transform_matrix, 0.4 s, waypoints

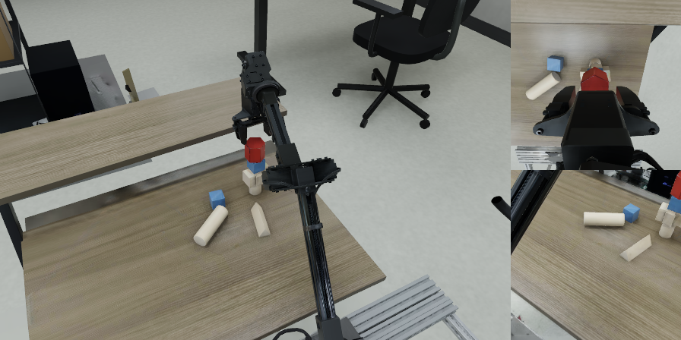R 440 -84 174, -1 -1 -100, 7 -100 1, 56. Camera -143 193 668, 66 -32 -68, -42 -91 1
matrix: 0.998 0.069 -0.009 0.440 0.069 -0.998 -0.007 -0.084 -0.009 0.006 -1.000 0.174; gripper: 0.056

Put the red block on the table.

matrix: 0.994 0.108 0.021 0.439 0.108 -0.994 -0.009 -0.085 0.020 0.011 -1.000 0.134
